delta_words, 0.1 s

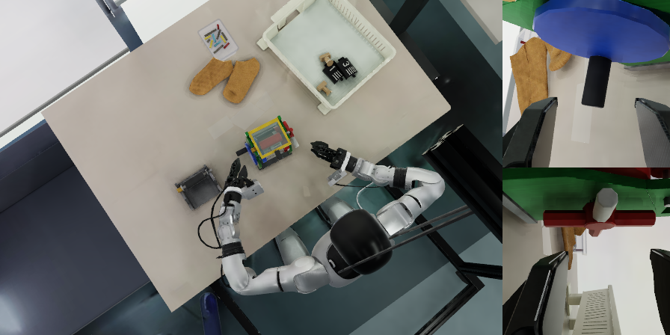R 195 1385 238, -92 2 39, -1 -100 3, 39. L -37 1385 190, 19 35 92, 39 83 -40, 41. Camera 1474, 0 99 13, 100 0 0

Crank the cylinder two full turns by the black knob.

R right 0 open 1 L left 13 down 10 away 8 tipnear 5 cw 3 tipleft 8 open 1
